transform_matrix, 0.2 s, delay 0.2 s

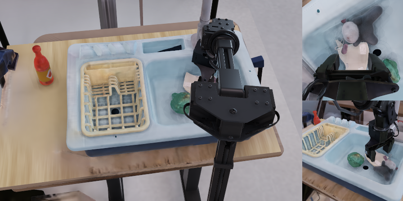R 342 -88 43, 11 0 -99, -86 51 -9, 55. Camera -196 120 722, 59 -9 -80, -16 -99 0
matrix: -0.504 -0.857 0.107 0.342 -0.862 0.507 0.003 -0.088 -0.057 -0.091 -0.994 0.043; gripper: 0.055

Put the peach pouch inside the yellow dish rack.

matrix: -0.504 -0.858 0.103 0.342 -0.862 0.507 0.004 -0.089 -0.056 -0.087 -0.995 0.033; gripper: 0.056
